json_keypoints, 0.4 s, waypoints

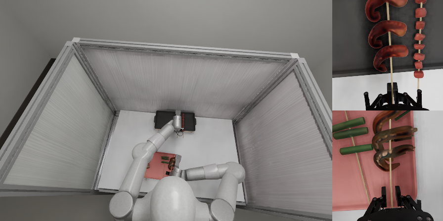R 216 -3 38, 14 12 -98, -17 -98 -14, 17. L 551 -36 87, 12 -7 -99, 3 -100 8, 3. Camera 77 45 1312, 48 2 -88, 8 -100 2
{"right": {"points": [199.2, -17.2, 156.0, 219.4, 15.4, 40.8, 213.2, -20.7, 35.5]}, "left": {"points": [537.0, -27.4, 206.0, 551.3, -47.4, 88.0, 550.6, -24.9, 86.3]}}

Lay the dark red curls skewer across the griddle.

{"right": {"points": [202.4, -15.9, 141.9, 222.8, 15.0, 26.4, 216.7, -20.2, 21.5]}, "left": {"points": [538.2, -28.2, 197.4, 551.0, -46.1, 79.1, 550.3, -26.1, 77.7]}}
